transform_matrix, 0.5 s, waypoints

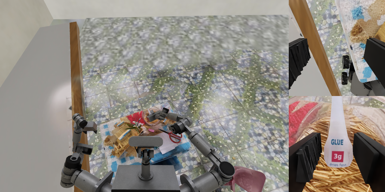R 601 -42 45, 51 28 -82, 48 -88 0, 41. L 362 449 215, 4 -1 -100, 3 -100 1, 72. Camera -89 -5 1411, 56 2 -83, 1 -100 -1
right matrix: 0.718 0.477 0.507 0.601 0.389 -0.879 0.276 -0.042 0.577 -0.002 -0.817 0.045; gripper: 0.041
left matrix: 0.999 0.030 0.041 0.362 0.030 -0.999 -0.011 0.449 0.041 0.012 -0.999 0.215; gripper: 0.072

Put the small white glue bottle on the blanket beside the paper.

right matrix: 0.721 0.479 0.501 0.598 0.387 -0.878 0.282 -0.038 0.575 -0.010 -0.818 0.045; gripper: 0.024
left matrix: 0.999 0.030 0.041 0.362 0.030 -0.999 -0.009 0.449 0.041 0.011 -0.999 0.215
